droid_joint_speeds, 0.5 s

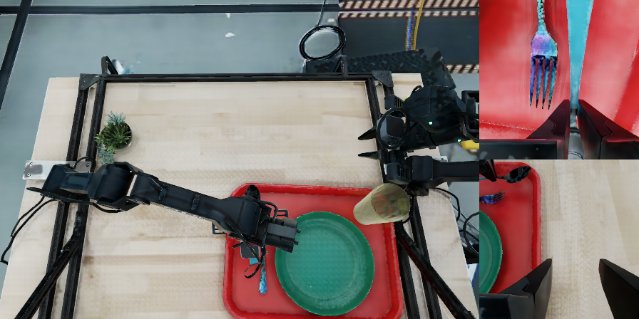R joints -13 42 55 -68 -1 -8, 40 -280 226, 12 59 -80, 99 -12 6, 36. L joints -15 142 127 -70 -14 76, -91 -36 52, 20 -14 -97, 2 99 -14, 6. Camera -211 3 859, 33 -1 -94, -2 -100 0

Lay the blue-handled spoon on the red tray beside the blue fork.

[0.00, 0.00, 0.00, 0.00, 0.00, 0.00, 0.55, -0.22, 0.04, 0.04, -0.01, -0.03, -0.15, 1.00]
